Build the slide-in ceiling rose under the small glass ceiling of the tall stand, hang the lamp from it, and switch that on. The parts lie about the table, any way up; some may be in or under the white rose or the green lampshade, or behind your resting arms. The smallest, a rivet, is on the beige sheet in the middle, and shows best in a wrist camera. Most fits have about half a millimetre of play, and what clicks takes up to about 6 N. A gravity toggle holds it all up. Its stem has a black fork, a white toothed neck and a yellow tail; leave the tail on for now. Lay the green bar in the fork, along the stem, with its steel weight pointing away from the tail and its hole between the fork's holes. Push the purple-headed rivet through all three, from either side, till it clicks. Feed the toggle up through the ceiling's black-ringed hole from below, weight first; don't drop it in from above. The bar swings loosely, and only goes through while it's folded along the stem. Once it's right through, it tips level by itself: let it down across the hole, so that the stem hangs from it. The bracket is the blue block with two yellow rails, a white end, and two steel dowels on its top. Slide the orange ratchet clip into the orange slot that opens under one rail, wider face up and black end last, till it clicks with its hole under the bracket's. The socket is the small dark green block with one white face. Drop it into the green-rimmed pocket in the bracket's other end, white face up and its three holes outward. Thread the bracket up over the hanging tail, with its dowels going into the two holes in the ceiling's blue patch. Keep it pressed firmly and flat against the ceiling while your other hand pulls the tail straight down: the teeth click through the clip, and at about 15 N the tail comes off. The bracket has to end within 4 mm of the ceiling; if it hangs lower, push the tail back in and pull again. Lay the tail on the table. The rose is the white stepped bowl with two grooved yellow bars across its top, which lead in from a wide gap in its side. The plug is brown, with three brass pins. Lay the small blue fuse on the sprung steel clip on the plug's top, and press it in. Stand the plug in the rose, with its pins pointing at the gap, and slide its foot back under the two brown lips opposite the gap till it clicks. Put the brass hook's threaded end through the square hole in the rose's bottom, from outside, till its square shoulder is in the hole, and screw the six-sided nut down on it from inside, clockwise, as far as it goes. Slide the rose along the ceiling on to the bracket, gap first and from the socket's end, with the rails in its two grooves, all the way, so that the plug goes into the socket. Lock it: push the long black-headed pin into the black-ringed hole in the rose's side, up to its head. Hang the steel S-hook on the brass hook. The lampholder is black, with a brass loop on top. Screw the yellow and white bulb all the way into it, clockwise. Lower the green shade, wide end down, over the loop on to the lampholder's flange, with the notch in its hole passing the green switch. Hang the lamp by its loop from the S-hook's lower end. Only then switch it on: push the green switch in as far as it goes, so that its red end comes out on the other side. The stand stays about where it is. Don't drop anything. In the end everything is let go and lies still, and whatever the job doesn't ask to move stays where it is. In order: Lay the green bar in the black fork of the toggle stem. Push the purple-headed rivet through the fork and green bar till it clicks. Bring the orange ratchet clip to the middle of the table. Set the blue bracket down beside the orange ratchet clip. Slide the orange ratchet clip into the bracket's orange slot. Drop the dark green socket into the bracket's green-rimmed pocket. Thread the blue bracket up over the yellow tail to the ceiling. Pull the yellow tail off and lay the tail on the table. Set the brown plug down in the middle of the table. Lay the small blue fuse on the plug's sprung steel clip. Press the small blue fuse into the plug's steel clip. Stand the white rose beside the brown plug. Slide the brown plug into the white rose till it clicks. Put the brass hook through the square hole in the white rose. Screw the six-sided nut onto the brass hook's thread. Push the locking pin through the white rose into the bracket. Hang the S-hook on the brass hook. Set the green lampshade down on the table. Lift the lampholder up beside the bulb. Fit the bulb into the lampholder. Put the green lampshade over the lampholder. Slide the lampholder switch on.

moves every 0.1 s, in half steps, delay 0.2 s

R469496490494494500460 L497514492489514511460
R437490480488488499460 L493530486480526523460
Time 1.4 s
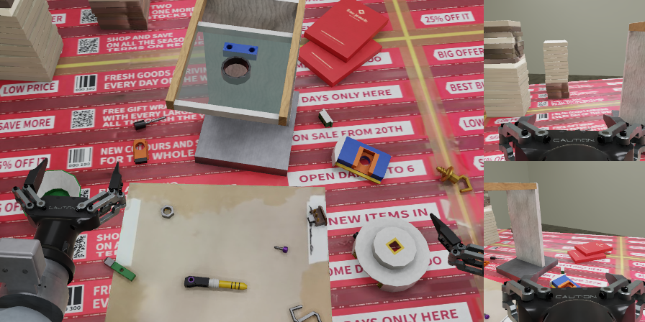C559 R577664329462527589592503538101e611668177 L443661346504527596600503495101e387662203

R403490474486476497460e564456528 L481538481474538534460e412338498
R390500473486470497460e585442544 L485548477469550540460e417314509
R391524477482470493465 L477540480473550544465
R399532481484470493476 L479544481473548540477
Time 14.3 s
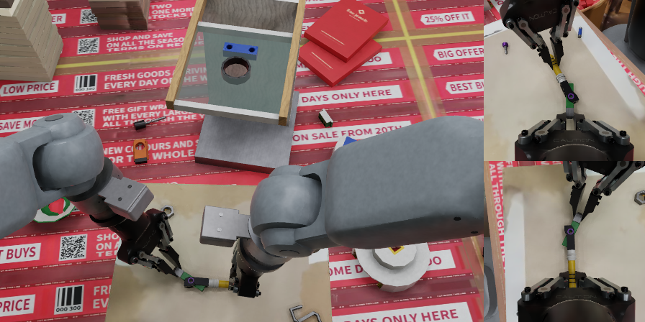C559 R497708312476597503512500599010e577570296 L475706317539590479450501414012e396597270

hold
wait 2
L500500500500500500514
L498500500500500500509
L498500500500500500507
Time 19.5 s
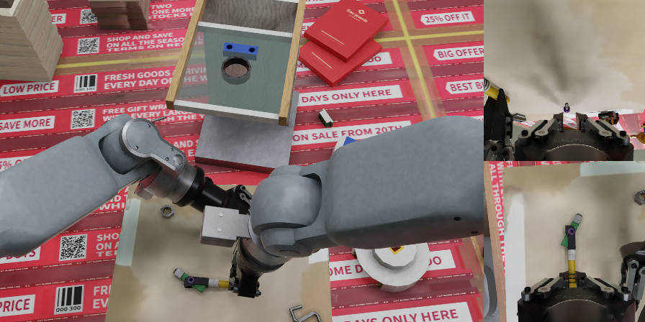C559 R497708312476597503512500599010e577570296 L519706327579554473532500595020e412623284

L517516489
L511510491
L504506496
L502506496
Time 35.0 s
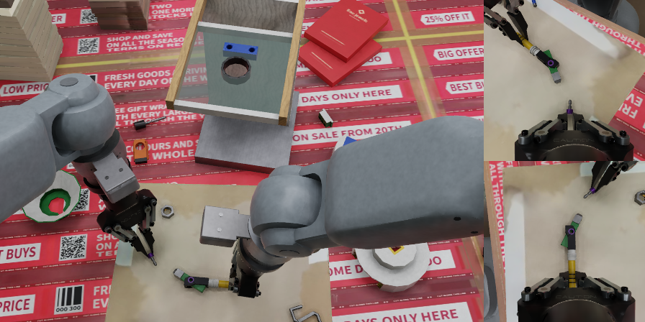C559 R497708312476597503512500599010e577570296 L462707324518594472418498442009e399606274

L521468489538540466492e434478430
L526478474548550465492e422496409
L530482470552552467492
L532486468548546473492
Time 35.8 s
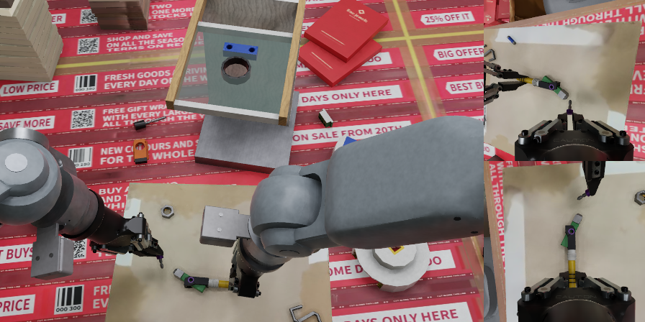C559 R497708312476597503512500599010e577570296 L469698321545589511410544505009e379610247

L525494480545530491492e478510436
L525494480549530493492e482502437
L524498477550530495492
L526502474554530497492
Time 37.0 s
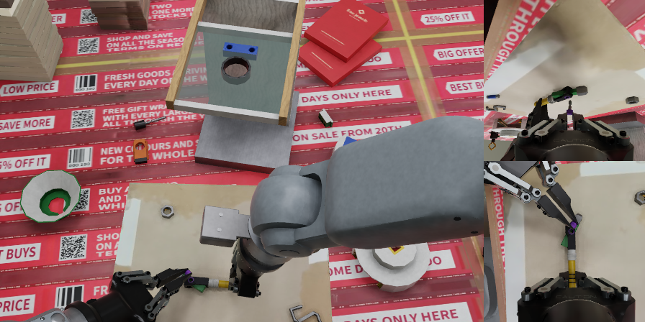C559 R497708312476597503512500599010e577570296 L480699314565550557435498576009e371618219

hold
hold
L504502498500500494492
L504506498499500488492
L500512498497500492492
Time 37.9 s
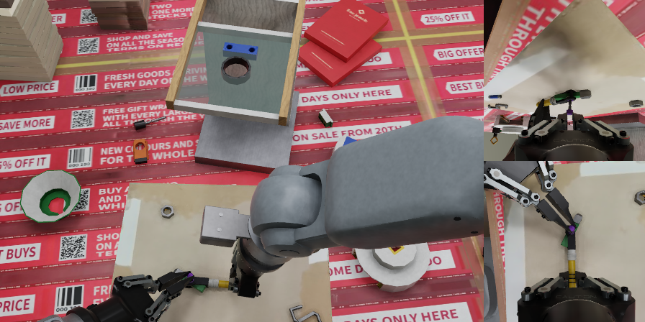C559 R497708312476597503512500599010e577570296 L481700314568547556435502576009e371618220

L500508500
L500508500
L500508500
L500506500
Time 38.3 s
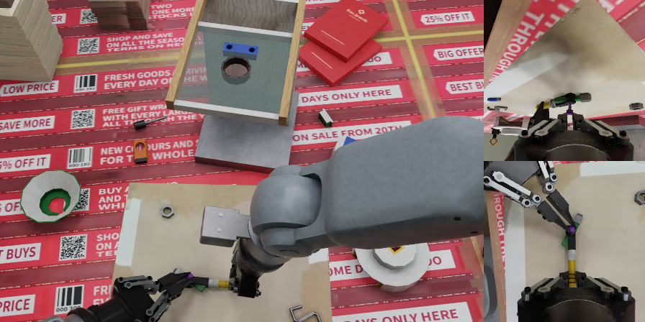C559 R497708312476597503512500599010e577570296 L481701314568547556435502576009e372619221

hold
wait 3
L498506498
L496512496498500502492
L494514494
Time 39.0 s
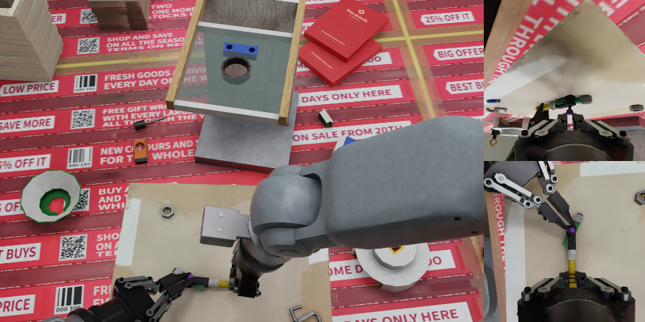C559 R497708312476597503512500599010e577570296 L481702314568547556435502576009e372619221

L494512494498498502492
L494512494
L496512494496500502492
L496512496
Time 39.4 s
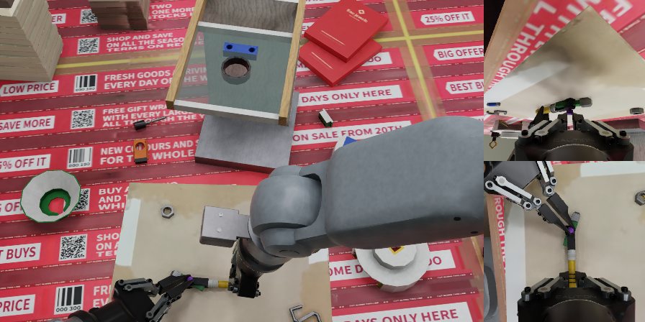C559 R497708312476597503512500599010e577570296 L481703313568547557435502576009e372619221

L496514496
L494514496496500504492
L490516493
L490518493
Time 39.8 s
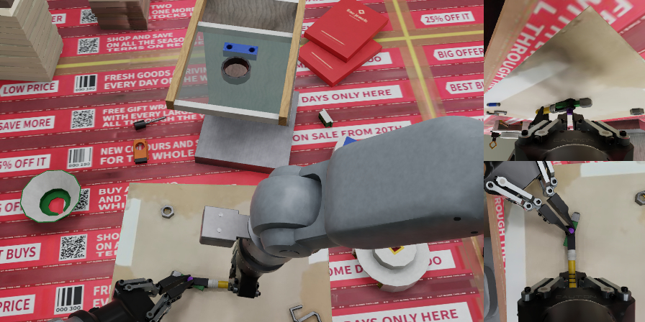C559 R497708312476597503512500599010e577570296 L481703313568547556435502576009e372619221

L491518491
L491518491496498504492
L491518491496498504492
L491518491494498502492
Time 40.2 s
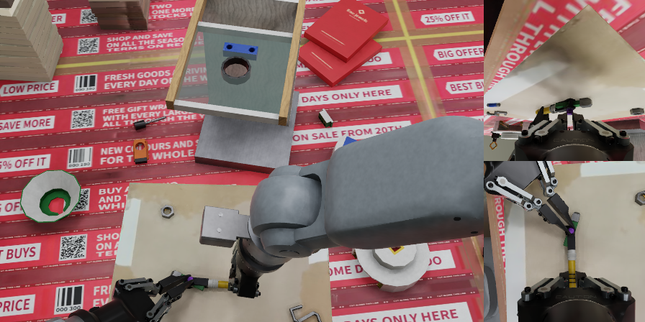C559 R497708312476597503512500599010e577570296 L481703313568548556435502576009e372619221

L491518491
L491518491
L491518491
L491518491
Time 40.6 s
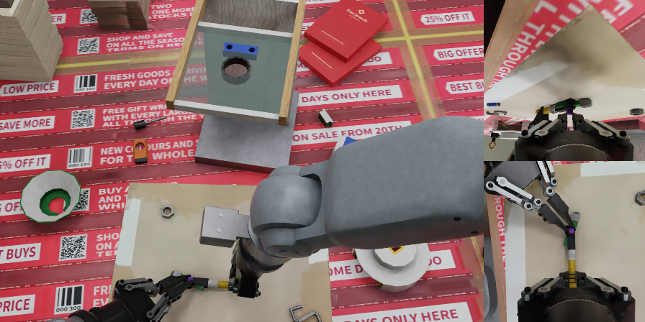C559 R497708312476597503512500599010e577570296 L481703313567548556435502576009e372619221

L491518491
L491518491
L491518491
L491518491
L491518491
L491518491
L496508496498500502492
L500498500500500500492
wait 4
L500500498500500500514
L498500498500500500512
L498500500500500500510
hold
L492490493
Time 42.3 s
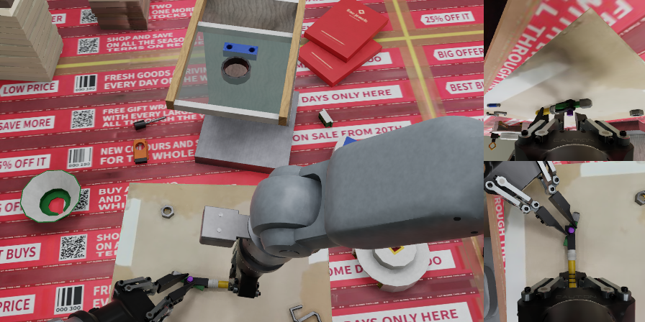C559 R497708312476597503512500599010e577570296 L480703313567548556435503576019e372619220

L481484485
L475478480
L477478480
L489486489
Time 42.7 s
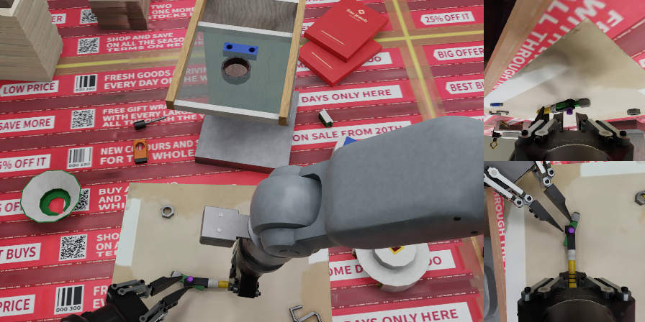C559 R497708312476597503512500599010e577570296 L478702311567548556435503576020e371618217

L498492498
L502496500
L502496502
L502496502
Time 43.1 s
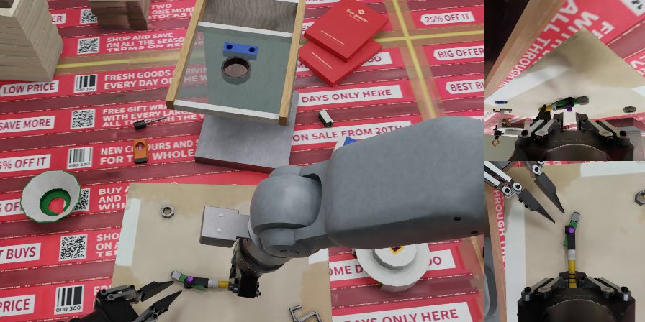C559 R497708312476597503512500599010e577570296 L475700309567548556435503576020e371616212

L502496502
L502496502
L502496502
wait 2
R500490500
R500482500
R496480500
R492484497e481472487
R492490495e481476491
R494494498
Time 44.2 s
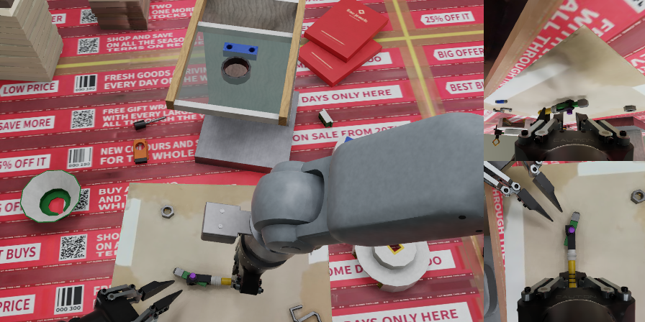C559 R498706313476597503513500599010e577568295 L475700309567548556435503576020e371616212

R494496496
R492496495
R492496495
R492496495
R492496495
R494496498
R494496500
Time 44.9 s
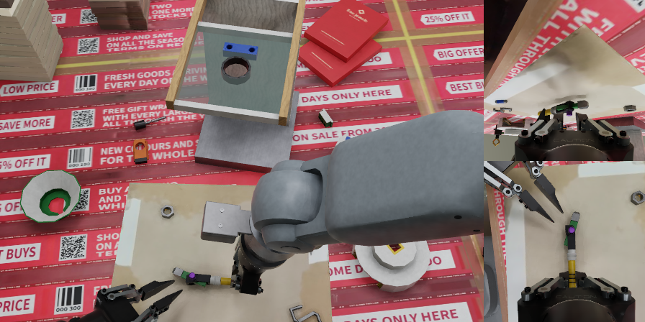C559 R498705312477597503512500599010e575566294 L475700309567548556435503576020e371616212

R496498500
hold
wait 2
L504492502500500500480
L508482507500500500480
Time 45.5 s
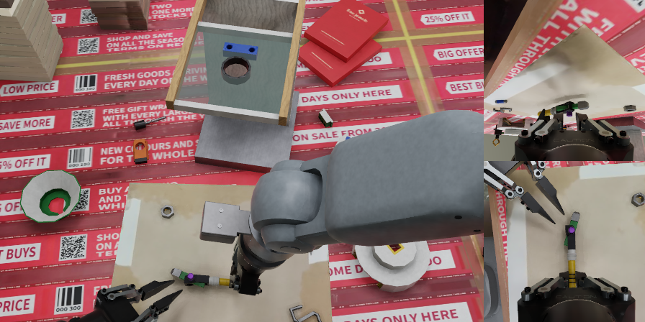C559 R497705312476597503512500599010e575566294 L475700309567548556435503576020e371616212

L513486511500500500488
L519496515
L523502516
L519504517
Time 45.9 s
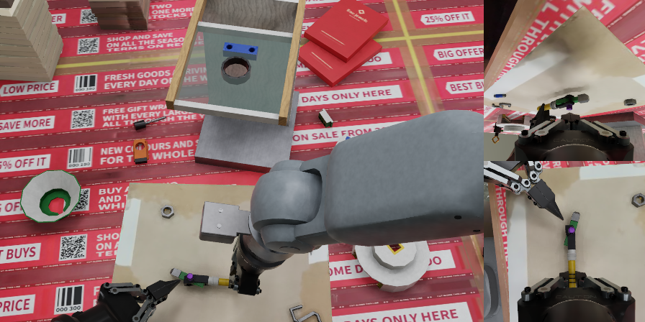C559 R497705312476597503512500599010e575566294 L478697311567548556435502576000e371616215

L513506515
L509508513
L504510506
L498512502
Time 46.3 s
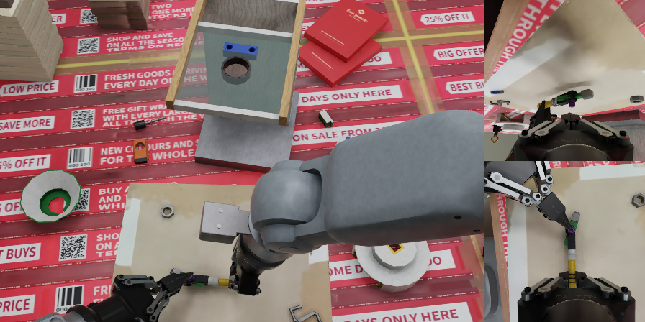C559 R497705312476597503512500599010e575566294 L482697314568548556435502576000e371618219

L496512500
L496514500
L498512498
L496510498
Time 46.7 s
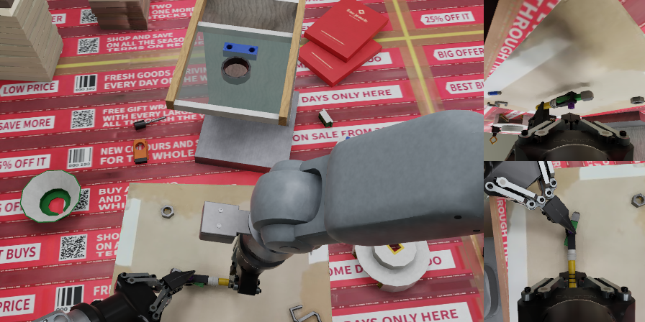C559 R497705312476597503512500599010e575566294 L482699314568547556435502576000e372618221

L496498498
L496488498
L483478487
L470474474
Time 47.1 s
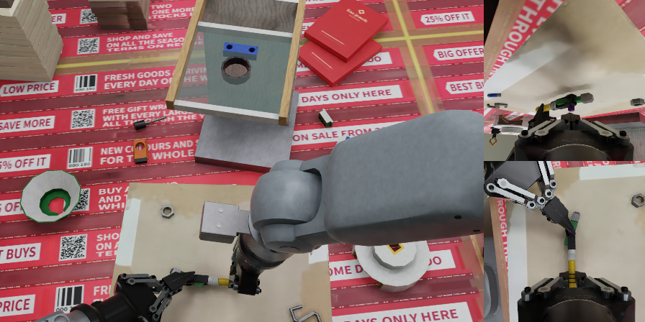C559 R497705312476597503512500599010e575566294 L482698314567548556435502576000e371618219

L471482476
L483488485
L493494492
L494500498
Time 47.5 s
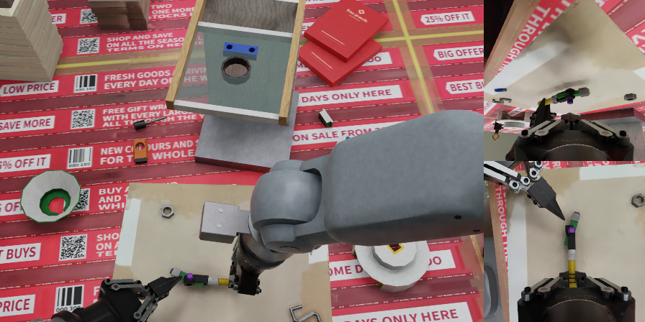C559 R497705312476597503512500599010e575566294 L478694311567548556435502576000e371616213

hold
hold
L507510508
L517520517
L521526519
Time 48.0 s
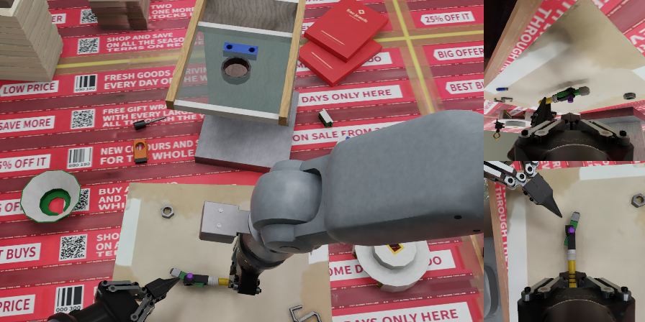C559 R497705312476597503512500599010e575566294 L477694310567548556435502576000e371615212

L517526517
L509522511
L502518504
L496516500
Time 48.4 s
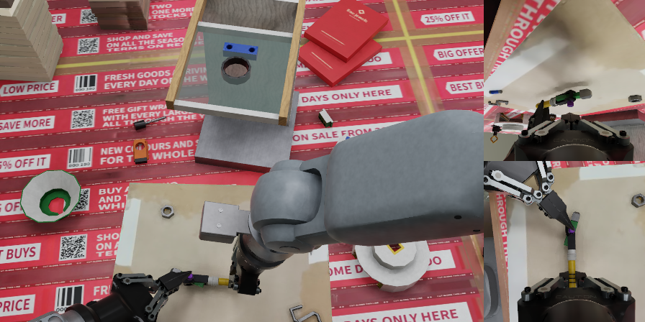C559 R497705312476597503512500599010e575566294 L482698314568547556435502576000e371618219

L496514498
L496512498
L498510498
L498498500
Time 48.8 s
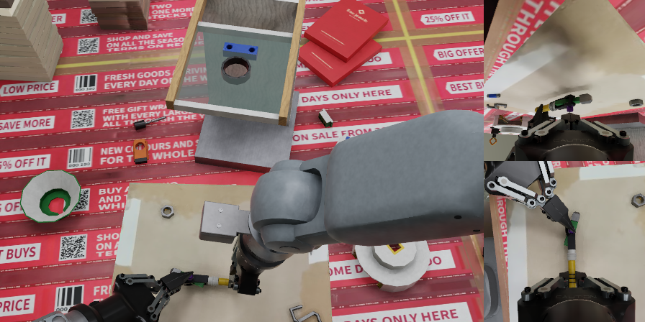C559 R497705312476597503512500599010e575566294 L481700314568548556435502576000e372618221

L498490500
L483478487
L470472474
L471480478
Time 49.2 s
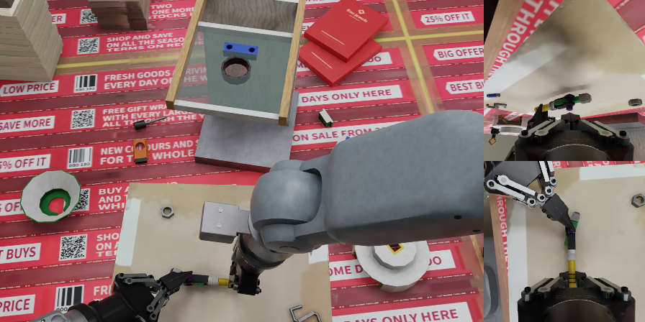C559 R497705312476597503512500599010e575566294 L481698314567548556435502576000e371618219

L483488485
L493494492
L496498496
hold
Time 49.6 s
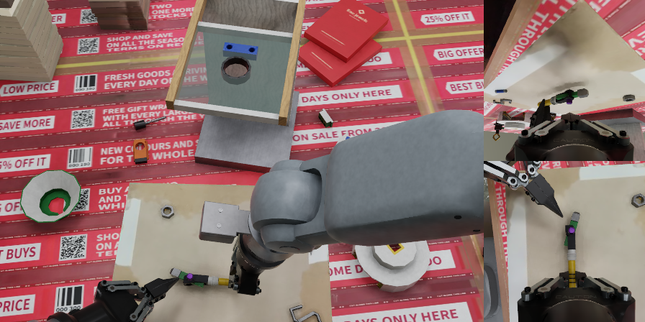C559 R497705312476597503512500599010e575566294 L476695310567548556435502576000e371615211

hold
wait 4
R500486502514500499491
R500474502528500498491
R505460510536500506491
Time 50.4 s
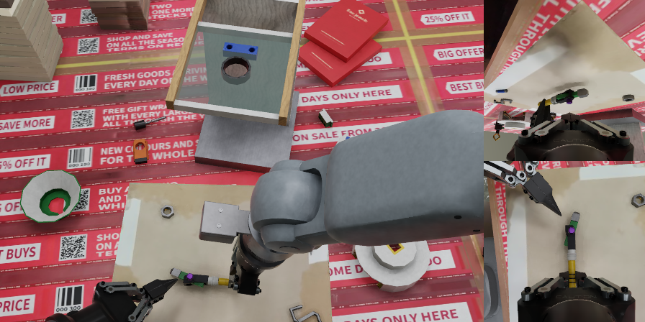C559 R497704313476597505512498599010e575565293 L476695310567548556435502576000e371615211

R512456527539502517491
R521452545540506525491
R521454547538508529491
R523454552538508529491
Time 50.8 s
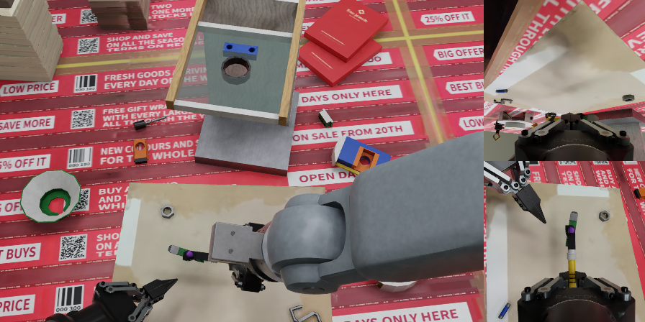C559 R498696320469589532516472595010e581561289 L476695310567548556435502576000e371615211

R523456554536508530491
R523460552534508530491e576554497
R525460554536508530491e572564501
R521460553536506532491
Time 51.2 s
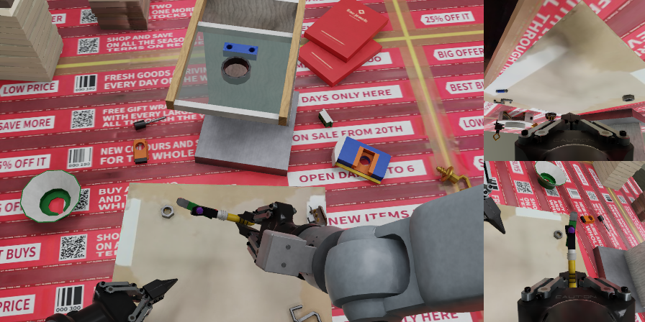C559 R501683335452563561532448579010e596567286 L476695310567548556435502576000e371615211

R522462556534506530491
R526460564536508530491
R526460566538508533491e533582512
R526462564536508532491e529588514
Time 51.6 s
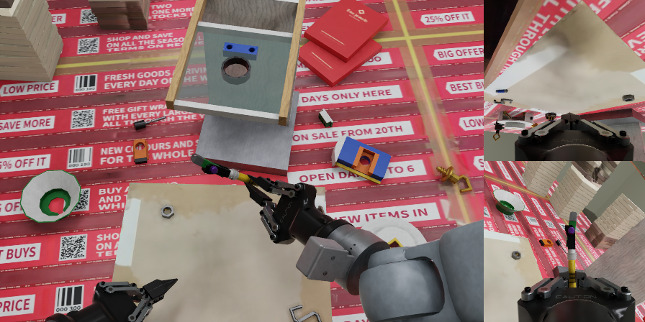C559 R504673346443535574546438564010e606578287 L476695310567548556435502576000e371615211

R526462566536508532491
R522460564534504530491
R522466562532504528491
R517472547527504520491e503566510
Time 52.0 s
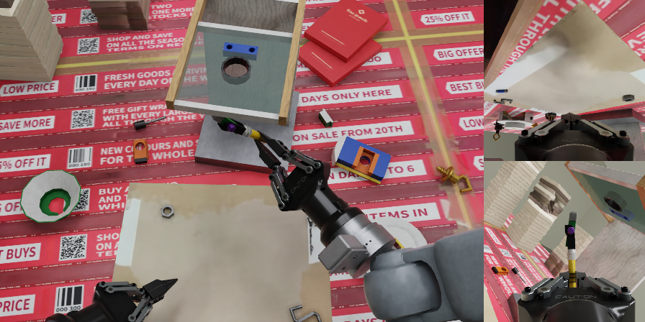C559 R508663359442500582563437545010e610594290 L476695310567548556435502576000e371615211

R512484533519504513491e508558503
R511492519507504508491
R503502508
hold
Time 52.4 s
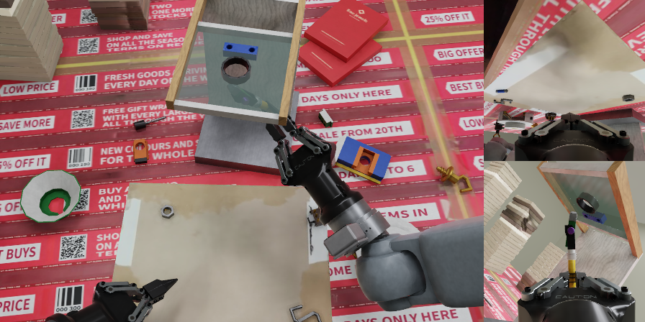C559 R511657367446478581573440532010e610605292 L476695310567548556435502576000e371615211

hold
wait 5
R500496500498498504491
R498490500493498510491
R496486500491500513491
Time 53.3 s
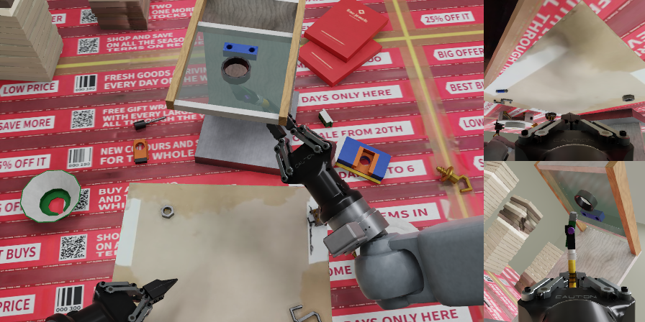C559 R510658367445478581574441534010e610606292 L476695310567548556435502576000e371615211

R486484493493500516491e512522493
R485486491493500518491e512530493
R487492489493500518491
R485488491493498516491
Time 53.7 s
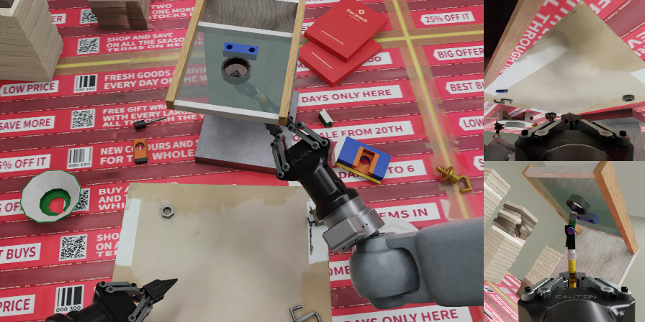C559 R509655367448477582579451536010e611608292 L476695310567548556435502576000e371615211

R485486491493498514491
R485480491493500514491e510522493
R483480489493500514491e513526491
R487480489493500514491
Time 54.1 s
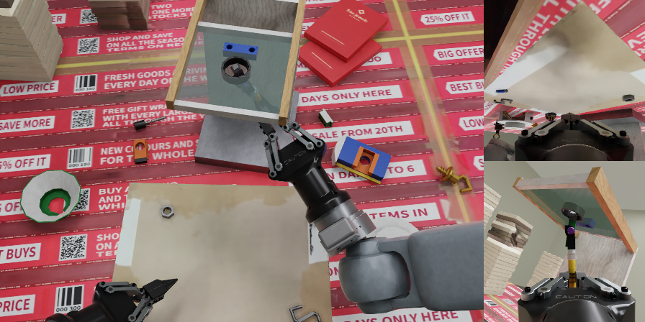C559 R506652366450475583584461538010e611611291 L476695310567548556435502576000e371615211

R485480491495500514491
R487476491495498512491
R487476491495498510491e511514491
R492472493497500508491e515516489
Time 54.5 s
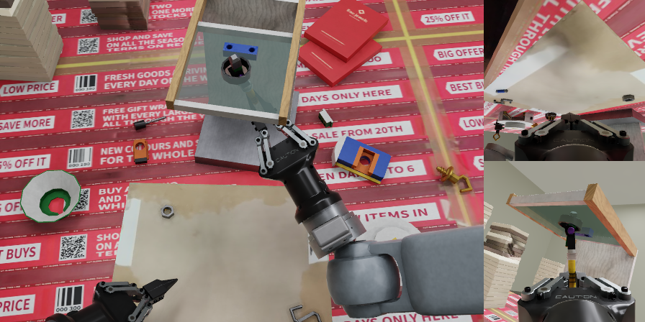C559 R504649365453475584587470539010e612614291 L476695310567548556435502576000e371615211

R494476494495500508491
R492478493495500510491
R492478493495500512491
R492482495495500514491
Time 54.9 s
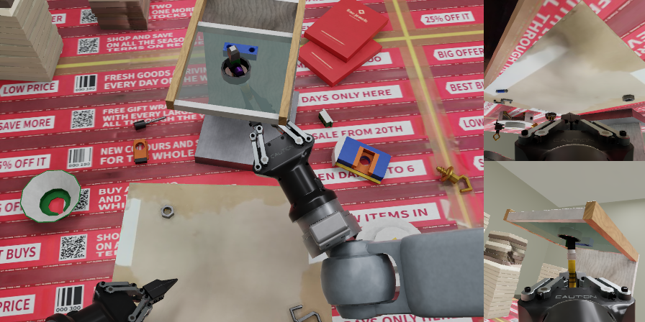C559 R502644364454474585589477540010e614616289 L476695310567548556435502576000e371615211

R492488493493500516491e504526494
R492490493493500518491e505534492
R494492494493500518491
R492492493493500516491
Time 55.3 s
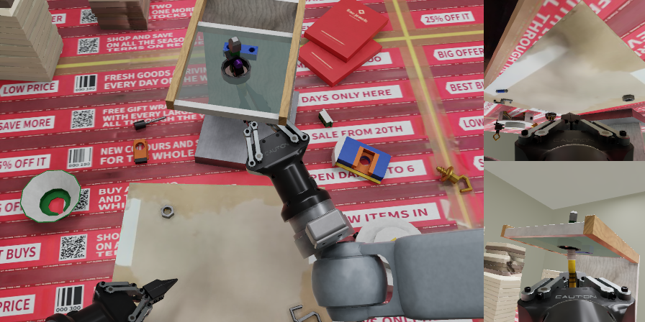C559 R501641363457473586590488541010e613618290 L476695310567548556435502576000e371615211

R491490491493498516491
R491490491493498518491e503536492
R491492491491500517491e503544490
R496498494493500510491
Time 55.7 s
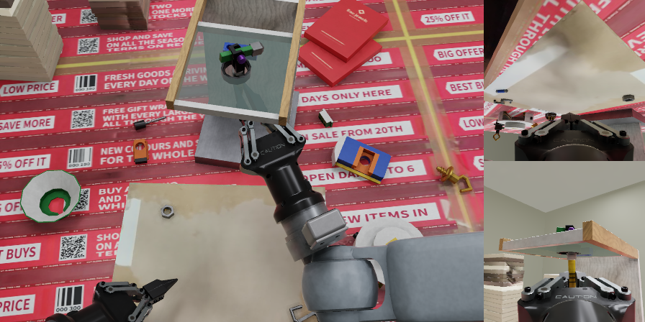C559 R500639362460473587591499542010e613622290 L476695310567548556435502576000e371615211

R496498494
hold
hold
hold
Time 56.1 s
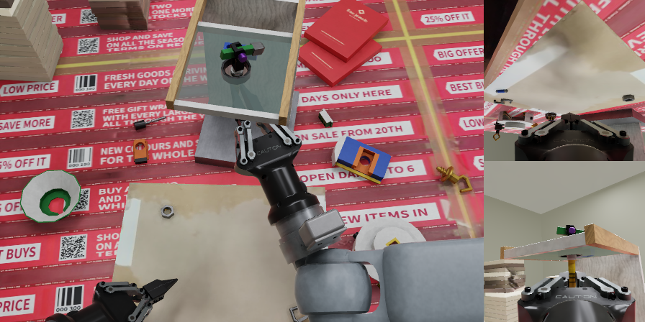C559 R499639362461473588591506542010e613627288 L476695310567548556435502576000e371615211

R500508498
R500516500502500496491
R500522500
R502524502502500496491e505532488
R500518500e507534486
R506514504
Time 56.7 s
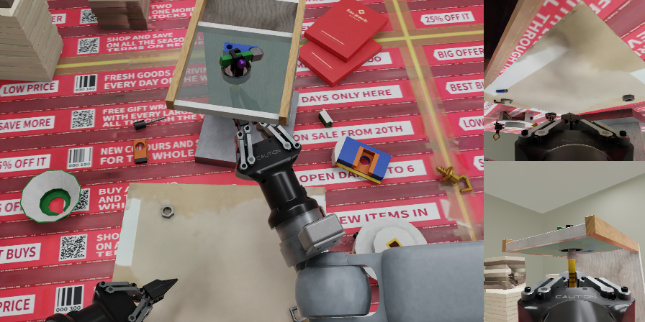C559 R498642361460473588590504543010e613629288 L476695310567548556435502576000e371615211

R500504502
hold
hold
hold
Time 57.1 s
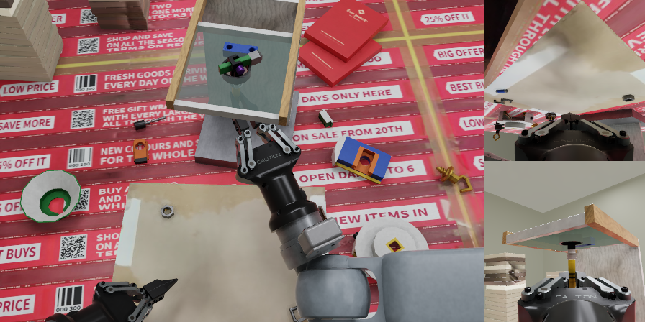C559 R499644361460473588591503542010e614632287 L476695310567548556435502576000e371615211

hold
R500500500500500498515
R502500500500500498515
R502500500500500500513
hold
R507506478e513520483
R517512459e522528471
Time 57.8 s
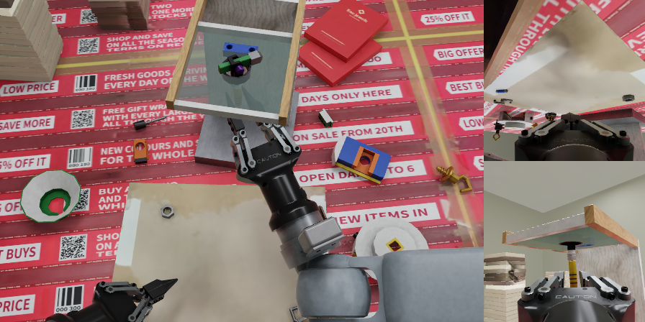C559 R499644362460473588591503542024e615633285 L476695310567548556435502576000e371615211

R523520449
R521518449
R510514469
R503508486e507512488
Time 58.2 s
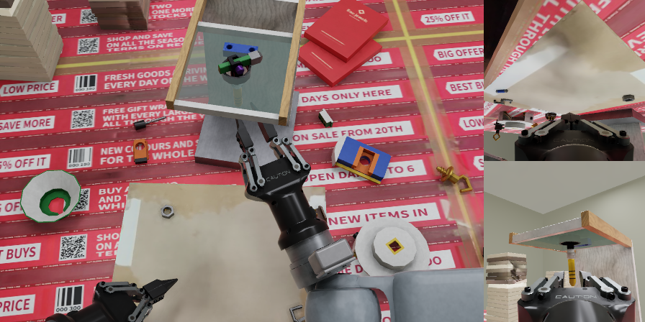C559 R503646353461472588591503542024e618636282 L476695310567548556435502576000e371615211

Re503510492
hold
hold
hold
